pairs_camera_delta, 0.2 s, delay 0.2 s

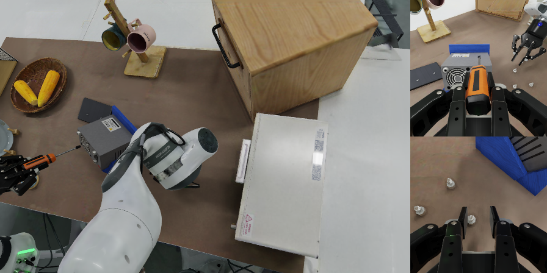R -182 113 935, -56 30 77, -2 -94 35, 31. L -478 76 774, 71 -41 57, 67 64 -38, 27. Camera 924, -18 -35 -92

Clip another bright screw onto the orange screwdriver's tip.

R: position x=-1 y=+3 z=-1 rotation rx=-0.3 ry=-0.1 rz=+0.0 grip=-1 | L: position x=-1 y=+0 z=+0 rotation rx=-0.1 ry=-0.1 rz=+0.2 grip=-27
